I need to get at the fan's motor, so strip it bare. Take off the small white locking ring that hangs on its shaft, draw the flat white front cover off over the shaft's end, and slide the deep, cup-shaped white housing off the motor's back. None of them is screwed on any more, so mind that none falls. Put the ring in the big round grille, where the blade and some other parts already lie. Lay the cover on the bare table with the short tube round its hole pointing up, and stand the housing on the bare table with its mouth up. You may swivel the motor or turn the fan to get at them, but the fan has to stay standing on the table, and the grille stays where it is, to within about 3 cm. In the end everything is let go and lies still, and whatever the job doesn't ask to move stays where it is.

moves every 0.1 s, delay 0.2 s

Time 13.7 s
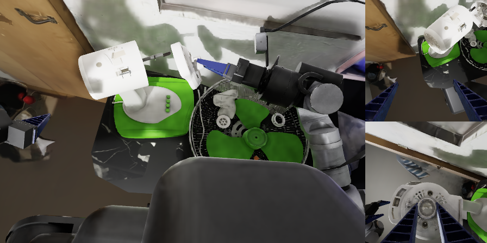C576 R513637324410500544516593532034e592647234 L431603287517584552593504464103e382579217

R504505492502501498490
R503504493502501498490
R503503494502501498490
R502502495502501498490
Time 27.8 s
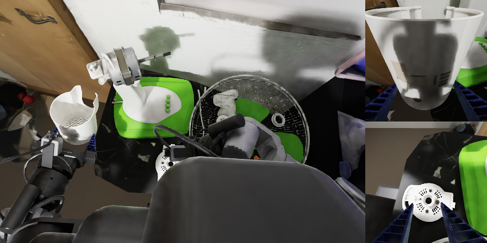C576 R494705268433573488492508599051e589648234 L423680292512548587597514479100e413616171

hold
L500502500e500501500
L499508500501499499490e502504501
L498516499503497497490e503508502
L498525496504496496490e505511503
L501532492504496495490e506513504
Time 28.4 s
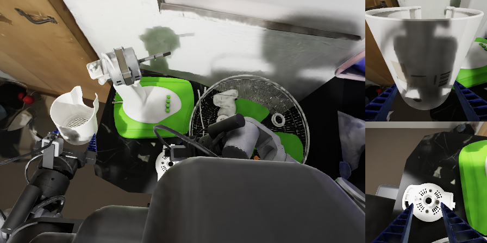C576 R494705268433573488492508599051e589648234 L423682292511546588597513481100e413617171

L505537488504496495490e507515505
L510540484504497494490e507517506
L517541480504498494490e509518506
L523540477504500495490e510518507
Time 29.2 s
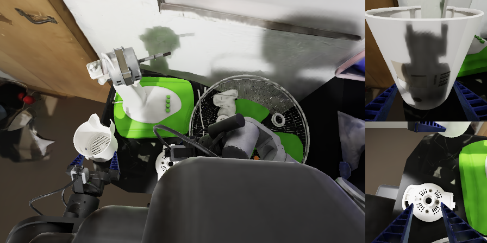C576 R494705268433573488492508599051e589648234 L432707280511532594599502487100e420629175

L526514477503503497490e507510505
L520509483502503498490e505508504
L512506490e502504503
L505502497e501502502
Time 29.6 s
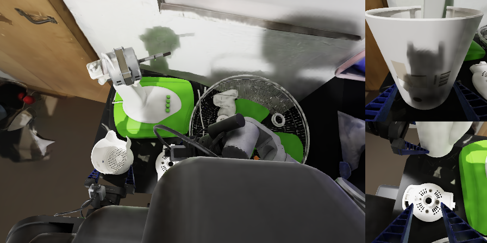C576 R494705268433573488492508599051e589648234 L446715269517525595598497483100e423634177

hold
hold
hold
hold
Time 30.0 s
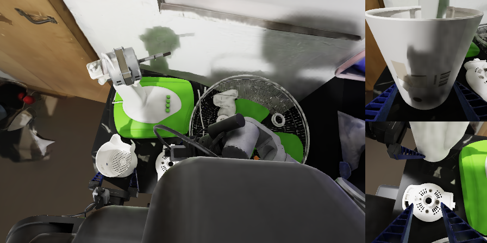C576 R494705268433573488492508599051e589648234 L448716267519525595598497482100e424635178

L499506500e501505505
L499516500e505513511
L501523500e509518515
L502520499e509515513
L501510499e505507506
L500502499
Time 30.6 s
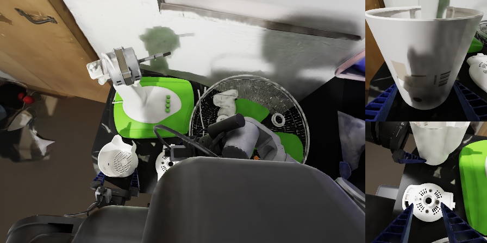C576 R494705268433573488492508599051e589648234 L448722267518524595598497482100e426639181

hold
hold
hold
L499500500500501499514
hold
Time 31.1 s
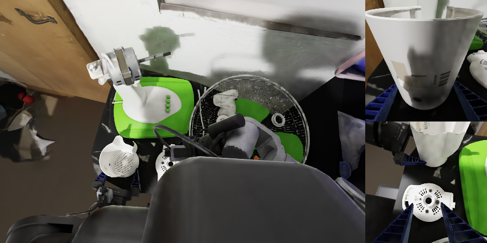C576 R494705268433573488492508599051e589648234 L448724267518525595598497482100e427640183

hold
hold
hold
hold
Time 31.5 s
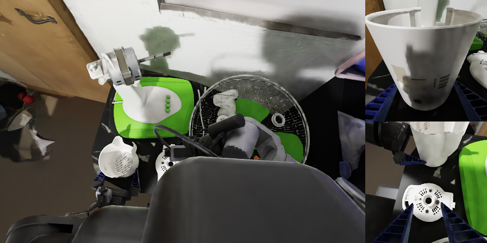C576 R494705268433573488492508599051e589648234 L448723267519524595598496481103e426640183

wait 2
L498495488e498495495
L494486466e493483485
L492485460e491480482
L496493477e496489491
L499498495
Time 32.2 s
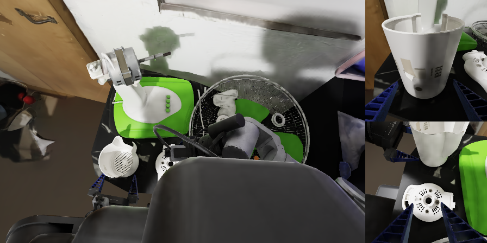C576 R494705268433573488492508599051e589648234 L446720259520524595598496481103e424637180

hold
hold
hold
hold
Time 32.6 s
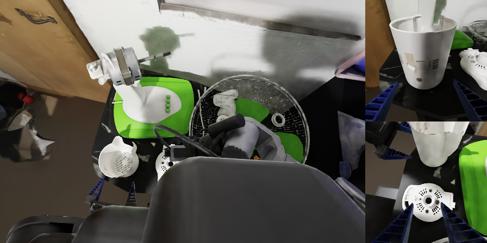C576 R494705268433573488492508599051e589648234 L446719256520524595598496481103e423635178

hold
hold
hold
hold
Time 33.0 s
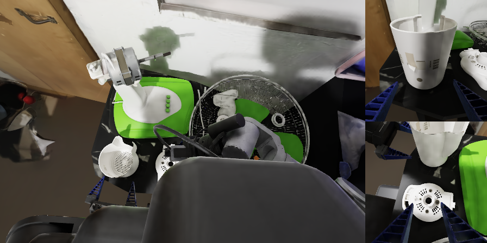C576 R494705268433573488492508599051e589648234 L446719256520524595598496481103e423635178

hold
hold
hold
hold
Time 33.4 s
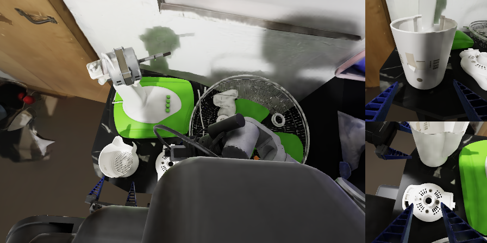C576 R494705268433573488492508599051e589648234 L446719256520524595598496481103e423634178

hold
hold
hold
hold
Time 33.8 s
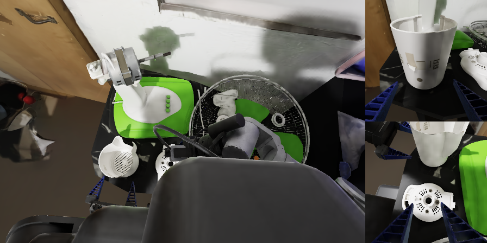C576 R494705268433573488492508599051e589648234 L446719256519524595598496481103e423634178

done
